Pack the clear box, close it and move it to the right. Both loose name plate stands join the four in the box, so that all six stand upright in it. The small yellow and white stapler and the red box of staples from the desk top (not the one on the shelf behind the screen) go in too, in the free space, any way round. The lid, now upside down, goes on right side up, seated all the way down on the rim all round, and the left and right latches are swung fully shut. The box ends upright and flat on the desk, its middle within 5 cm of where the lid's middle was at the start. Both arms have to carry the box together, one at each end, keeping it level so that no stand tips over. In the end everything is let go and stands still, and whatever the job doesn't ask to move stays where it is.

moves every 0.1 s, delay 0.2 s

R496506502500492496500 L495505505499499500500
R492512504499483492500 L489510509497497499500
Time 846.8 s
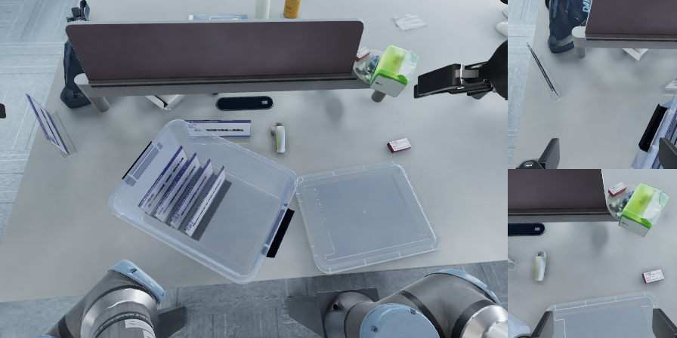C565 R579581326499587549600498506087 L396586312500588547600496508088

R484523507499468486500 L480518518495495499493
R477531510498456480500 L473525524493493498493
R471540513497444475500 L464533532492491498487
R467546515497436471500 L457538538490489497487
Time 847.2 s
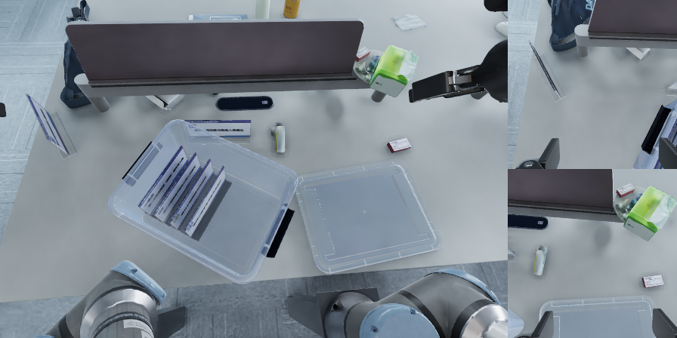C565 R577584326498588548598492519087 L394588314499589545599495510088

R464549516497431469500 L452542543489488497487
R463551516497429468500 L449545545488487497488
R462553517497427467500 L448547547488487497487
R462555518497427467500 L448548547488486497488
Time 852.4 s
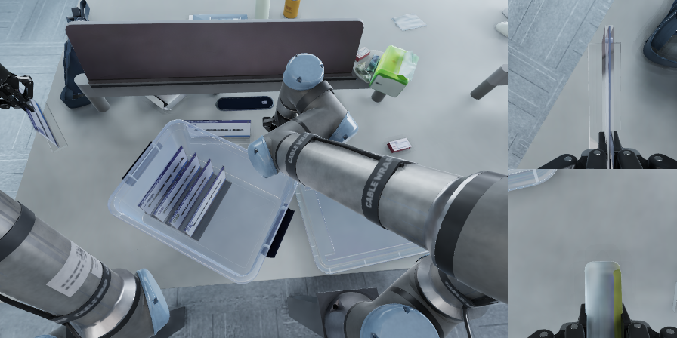C565 R528670360501599516400501500029 L344654367501600500581500558007

R495398431493515490490 L502396498500503500493
R495405420492517488490 L506397496500505500493
R496423406490521485490 L522411488501517500493
R497438396489523482490 L539426480501529500493
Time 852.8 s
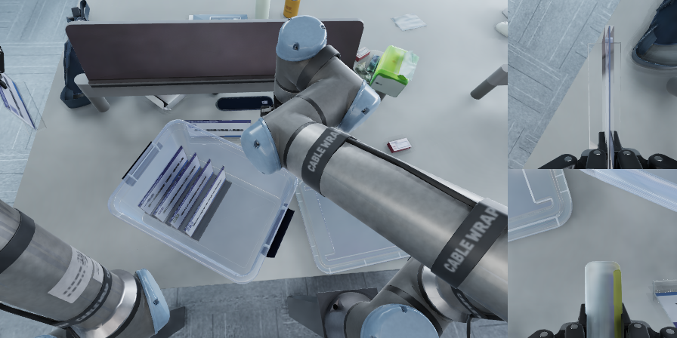C565 R527645347509599510401508509029 L344631368501600499582500558007

R498455387488526480490 L555449473501541500493
R499468382487527479490 L566467468501549500493
R487489400489525481490 L573482465500554500493
R474506421490521484490 L576491464500556500493
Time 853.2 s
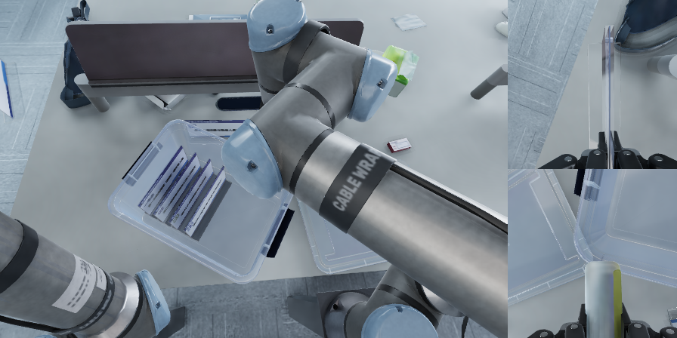C565 R525630323523597498406523525029 L351613364501600500592499540007

R468517452493515489490 L576495464500557501493
R465522477496509493490 L575498464501556501493
R473518491498505496490 L565498469501549501493
R482511498499503498490 L556498473501542500493
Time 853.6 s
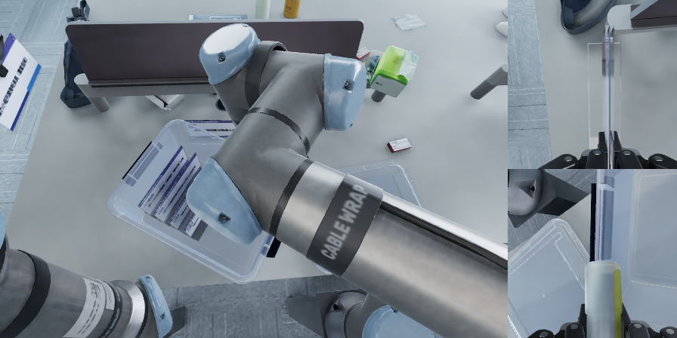C565 R520631303534592484416538539029 L369611355501600499600499495007

R490505500 L538498481500529500493
R495501500 L524498488500518500493
R497499500 L513497493500510500493
R498498500 L507497496500505500493
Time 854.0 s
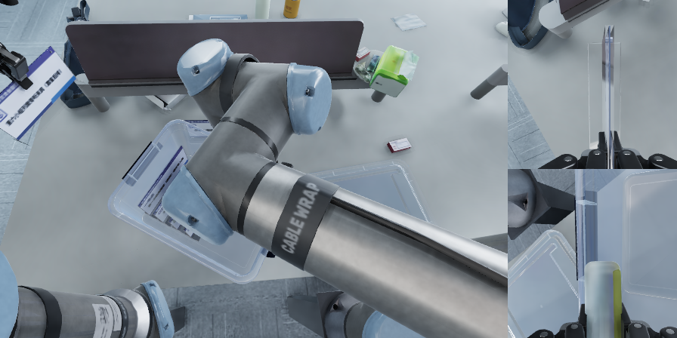C565 R515635302536591481419541541029 L383611349500600500592500460007

R499498500 L503497497
L502497498
L501497499
L501498499
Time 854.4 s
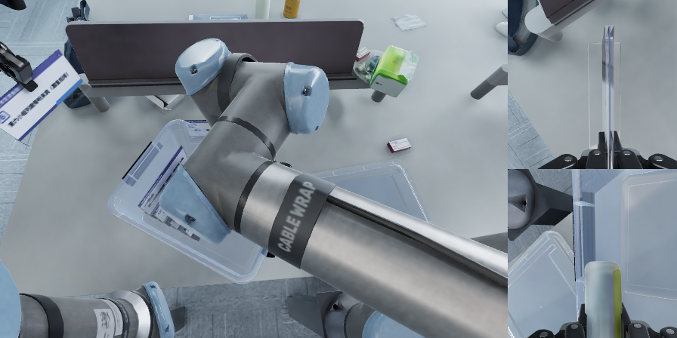C565 R514635302536591481419541541029 L385611348500600499589499455007

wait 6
R500514500
R500528500
R501553499
R501575499
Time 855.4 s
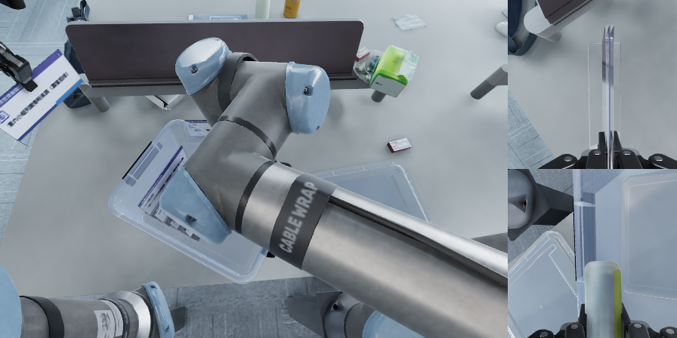C565 R514635302536591481419541542029 L385610347500600499589499454007

R501591499
R502601499
R502595498
R503586498
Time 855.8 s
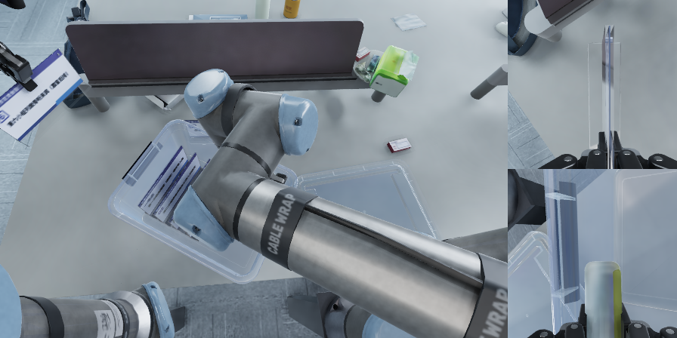C565 R514650302536591481419541542029 L385610347500600500589500454007

R504570498
R504557498
R503539498
R502525498
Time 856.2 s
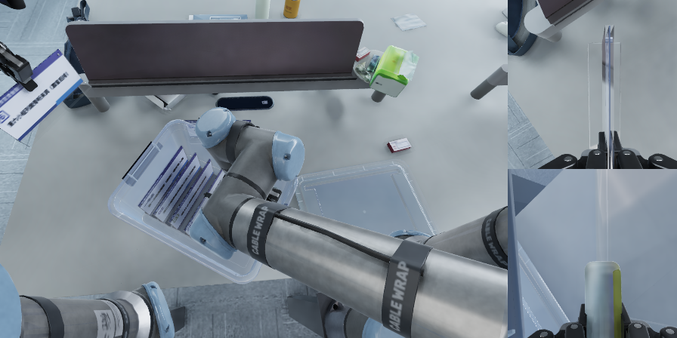C565 R515673302536591481419541542029 L385610347500600500589500454007

R502514499500499500514
R501508499500499500512
R501504500500499500512 L512501494
R500501500500500500512 L524502489
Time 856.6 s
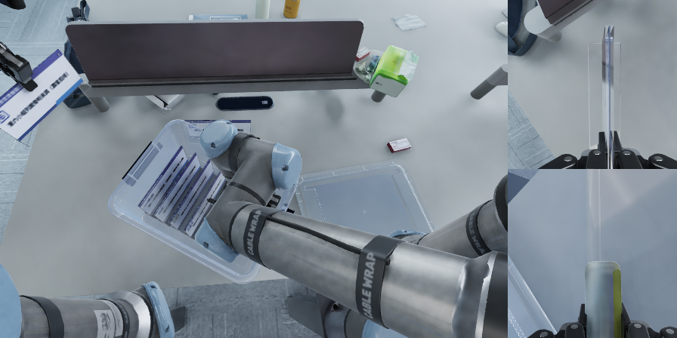C565 R515679301536591481418541541029 L385610347500600500589500454007

R498485501500500500508 L544504479
R496471502 L561504471
R494445503 L575506464
R493424504 L585507460
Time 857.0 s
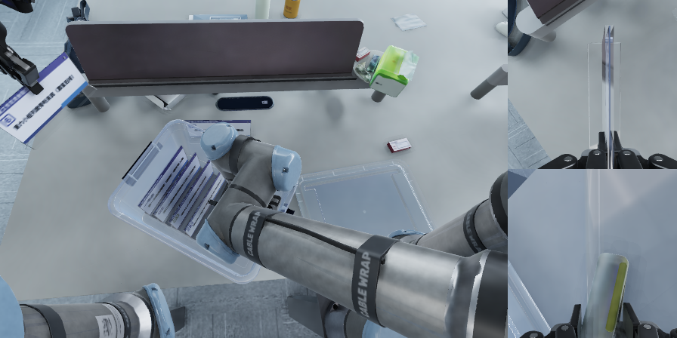C565 R515679301536591481418541541041 L392611344500600499589499454007

R494405503 L590508457
R495392502 L593508456
R506388506501498501500 L594508455
R517388509501496502500 L595508454
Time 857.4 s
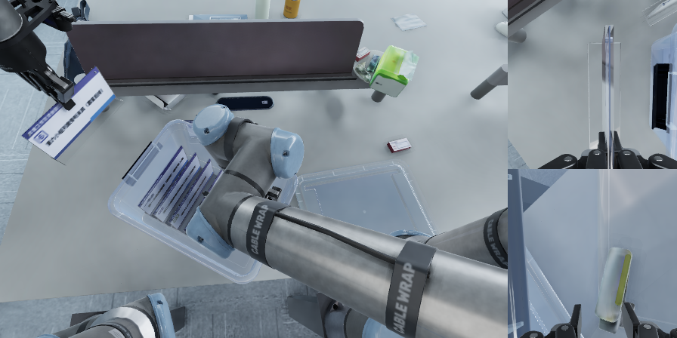C565 R514664302536591481418541541041 L409612336500600499589499454007

R544414520503490505510 L595508454
R567439530504485508510 L595509453
R586465538505481511518 L595509453
R598483543505478512518 L595509453
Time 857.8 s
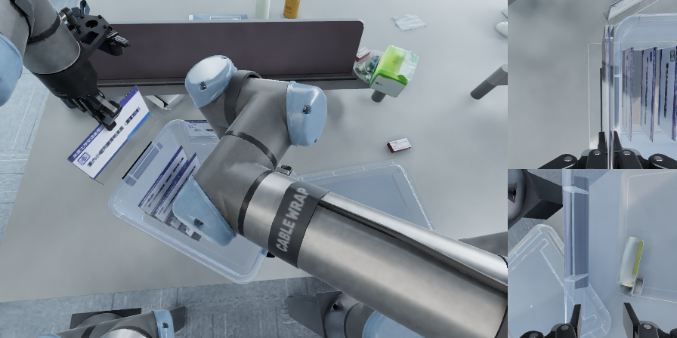C565 R517640305536592484416539538041 L432614325500600499589500454007

R604494546506477513517 L595508454
R607499547506476513516 L596508454
R609501547506475513517 L592508455
R609502546506475513516 L588508457
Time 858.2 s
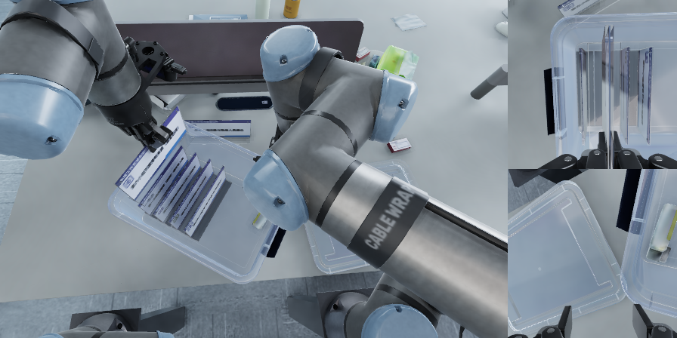C565 R542634316527596494406528522059 L458617313500600499589500454007

R610503546506476513516 L574507463
R610503546506476513515 L561506469
R610503546506478512512 L542504479
R610504546506479511510 L526502487
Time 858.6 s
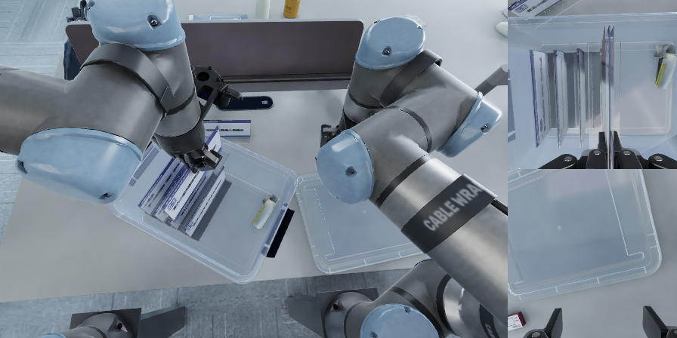C565 R568636328516599503401516503075 L477618303500600500589500454007

R610504546505481510505 L514501493
R610503547505483509505 L507500497
R610504547504485508500 L504500498
R611506547504487507500
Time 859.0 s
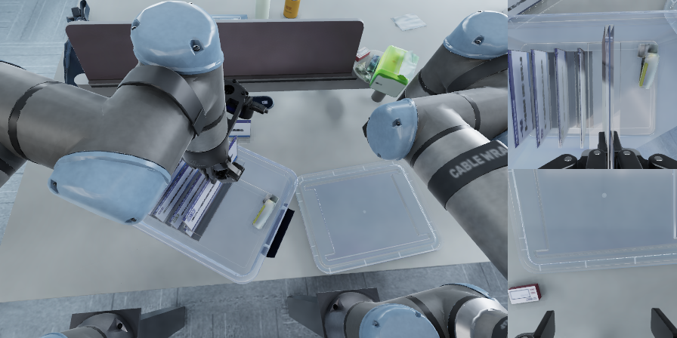C565 R591637337507599508401508488085 L483619300500600499589500454007

R602523546504489506500
R594540544503491506500
R570559536503493504500
R550573529502496503500
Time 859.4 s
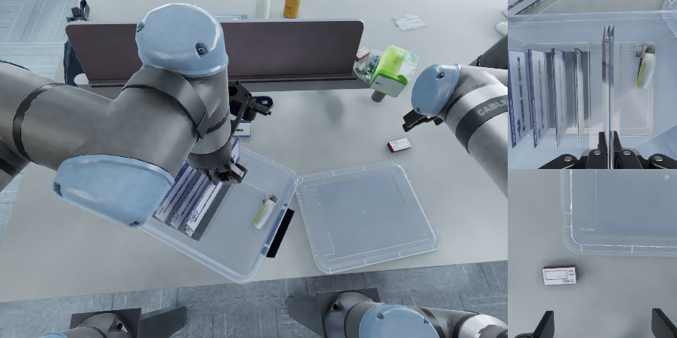C565 R619641350499599512403502476086 L484619299500600500589500454007

R530570520501497502500
R517562514
R509543507
R505526504
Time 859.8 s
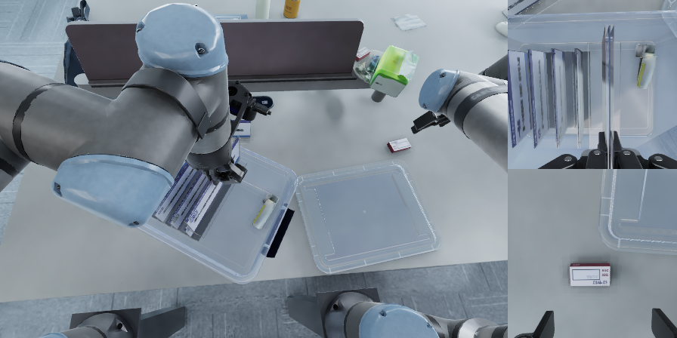C565 R630658357496599513404500472086 L484619300500600500589500454007

R503513502
R501505501
hold
hold
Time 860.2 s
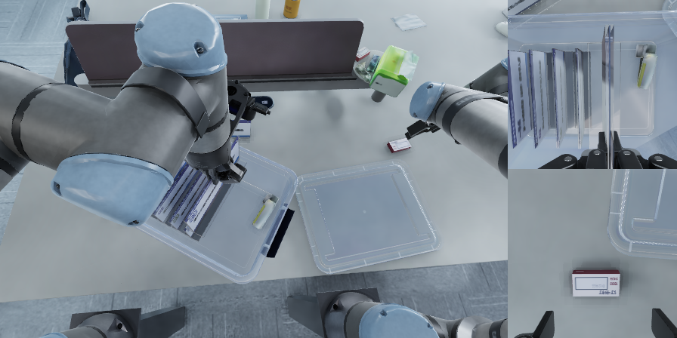C565 R632665358496599513404500471086 L484619300500600500589500454007

hold
hold
hold
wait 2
R500498501
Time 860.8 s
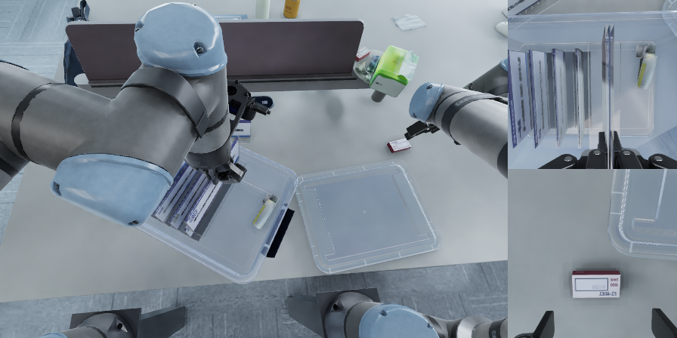C565 R632665357495599513404499472086 L484619300500600500589500454007

hold
hold
hold
hold
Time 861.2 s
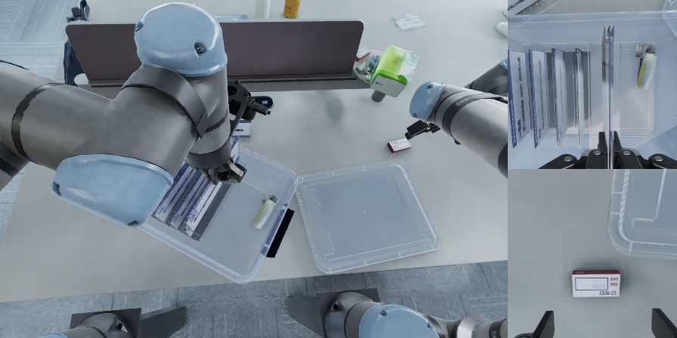C565 R632664358496599513404499472086 L484619300500600499589500454007

hold
R500507501 L500512500
R500514502 L501524500
R501525503 L502545500501499500493
R501536504500501500500 L504563500
R501543504 L503580500
R500548505 L502592500
R500546505 L501592500
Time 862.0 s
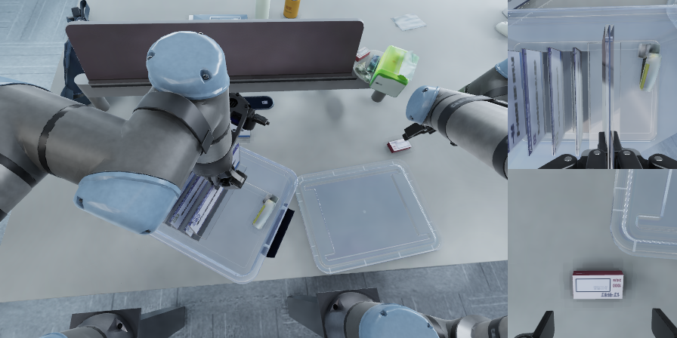C565 R632669359496599514404500472086 L484628300500600500589500455007

R499543504 L500589499
R499537503 L500575499
R499533503 L500563499
R499528502 L500550499
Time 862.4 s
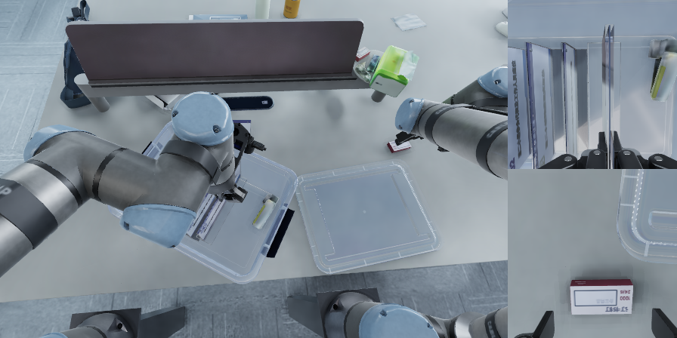C565 R632679360496599514404500472086 L485649300500600500589500455007

R499525502 L500541499
R499519500 L500529500
R499513500 L500519500
R500509499499500500460 L500511500500500500519
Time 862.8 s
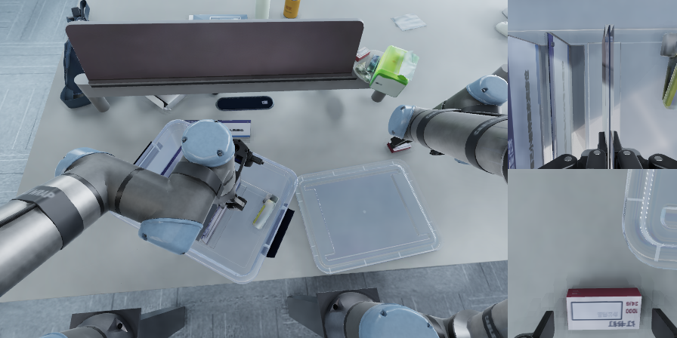C565 R632686361496599514404500472086 L485663300500600500589500455007

R500506499499500500460 L500506500500500500519
R500504499499500500460 L500503500500500500519
R500503499 L500502500500500500519
R500502499500500500460 L500486500500500500508
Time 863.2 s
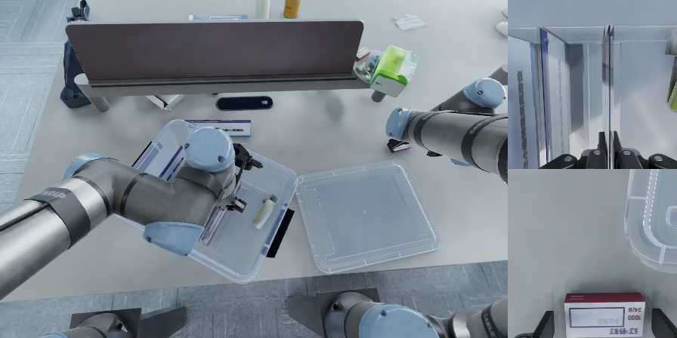C565 R632688361496599514404500473079 L485666300500600500589500455013

R500502499500500500460 L500470500
R500489497500500500460 L500442500
R500476496500500500460 L500418500
R500454492 L498409517500509500500
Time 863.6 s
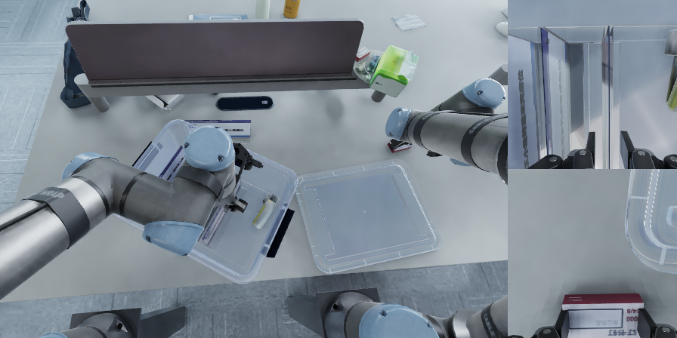C565 R632688361496599514404500473062 L485664300500600500589500455026

R501435491 L496406532500518500500
R501414489 L492430562500534500500
R500400486 L488455585500547500500
R493392481500503500490 L486478604500557500500
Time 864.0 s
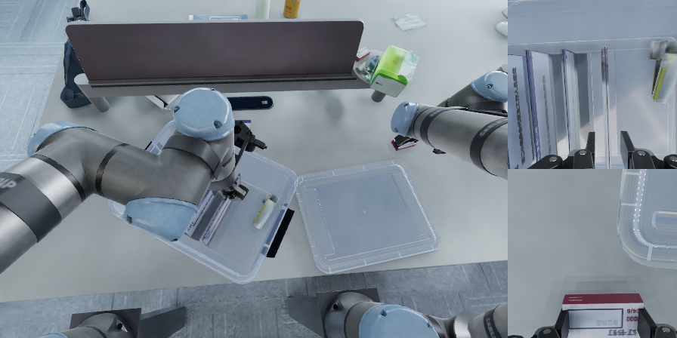C565 R632680360496599513404499473062 L485644303500600500586500450026

R486388476500506499490 L484493616500563500500
R465402466500515499490 L484501617500563500506
R446416457501523499490 L485504615500562500506
R427439449501532499490 L487505597500553500506
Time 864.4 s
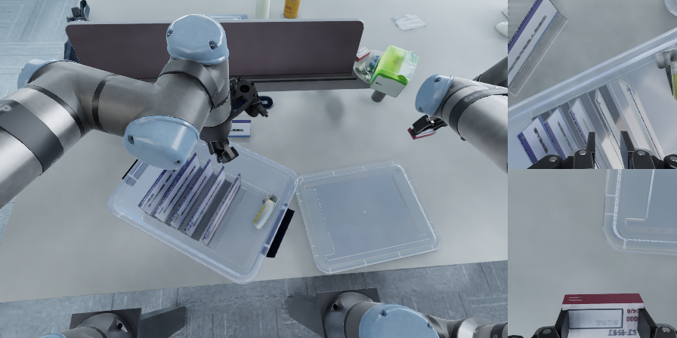C565 R630655356496599513403500475062 L482637326500600500557500418026

R414460443501538500490 L489504580500544500506
R407474439501542500490 L492503554500530500500
R404483437501544500490 L495501533500518500500
R404488434501546499490 L497500518500510500500
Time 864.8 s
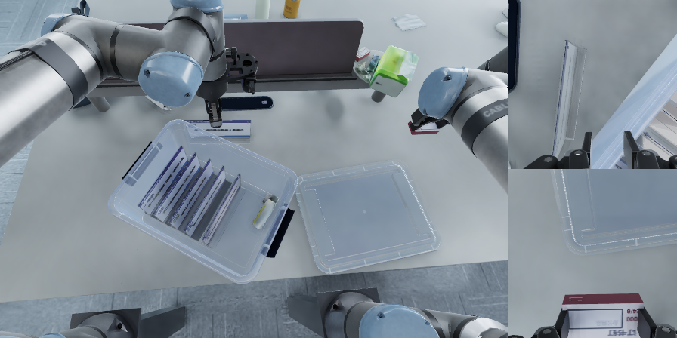C565 R611638344501599514400501502062 L479638352500600500511500401032

R405490432501547499490 L498499509500504500500
R406492430501548499490 L499498504
R407493428501549499490 L499498502
R407493426501551499490 L499498501
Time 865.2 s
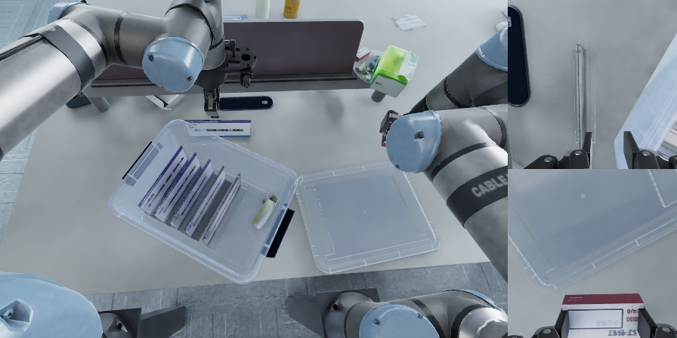C565 R587635329507599513408501539062 L479639357500600500503500400032

R406493424501552499490
R404493421501554499490
R401492418501555499490
R398492415501557498490
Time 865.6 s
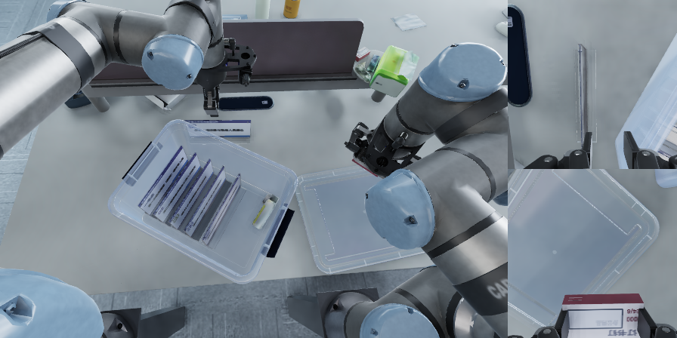C565 R567633314511599510428501570062 L479638357500600500503500400032

R395492412501559498490
R391491409501561498490
R387490406502563498490
R383492407502567498490
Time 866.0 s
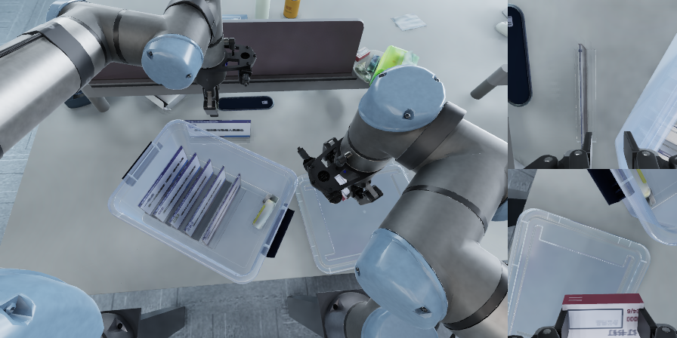C565 R548632300514599505457502590062 L479638357500600500503500400032

R378495409501570498490
R379506430501573498490
R380516451501575498490
R394521469501568498490
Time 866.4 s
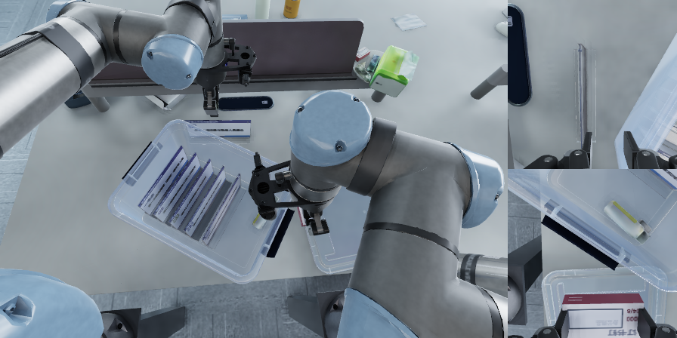C565 R529631287516599500491501600062 L479638357500600500503500400032

R409524486501559498490
R435521495500543499490
R460514500500526499490
R479508501500514500490
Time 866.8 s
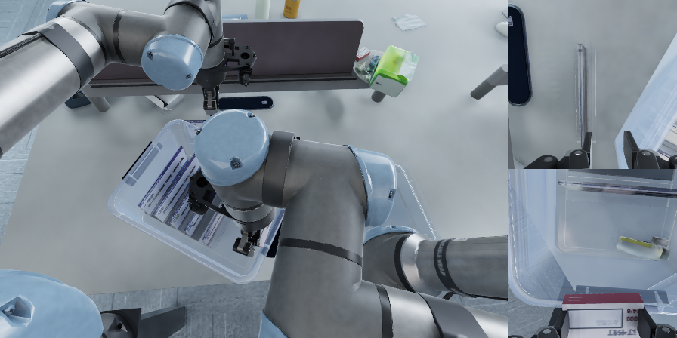C565 R503635279515599492546500589062 L479638357500600500503500400032

R490503501500507500490
R495501500500503500490
R498500500
hold
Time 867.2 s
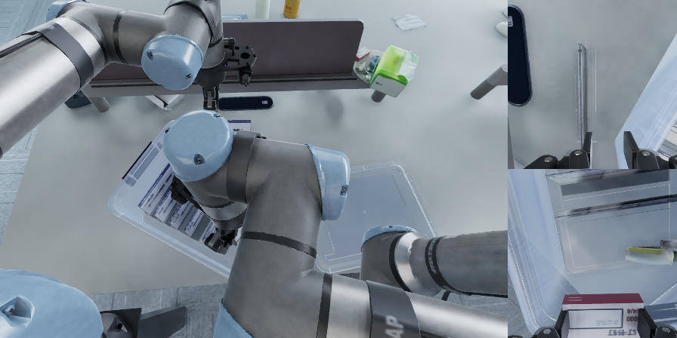C565 R498637279515598491556499583062 L479638357500600500503500400032

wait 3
R501514500 L500509505
R501529500 L500517510
R502557500 L499533520
R502581500 L498547527
